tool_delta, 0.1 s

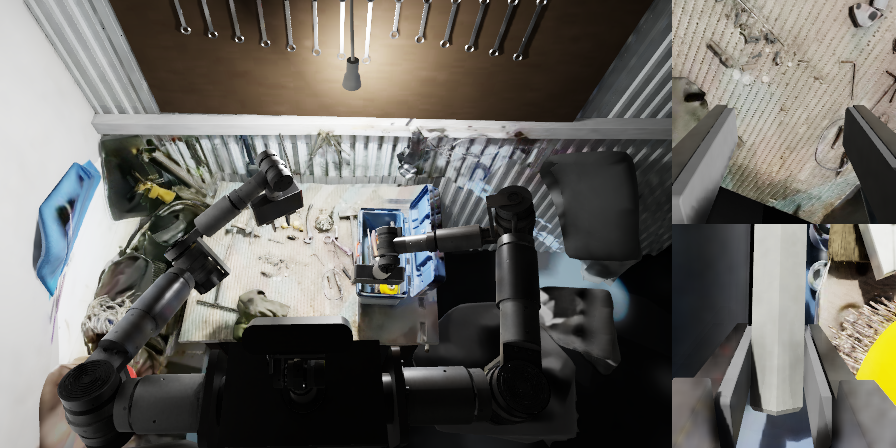R 124 1238 569, -7 96 26, 100 8 -2, 17. L -167 1078 686, 1 100 -2, 87 0 49, 40. Camera 1319, 0 84 54, 100 -1 0

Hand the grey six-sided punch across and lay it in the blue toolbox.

R500500503500500500483 L500500500500500500501
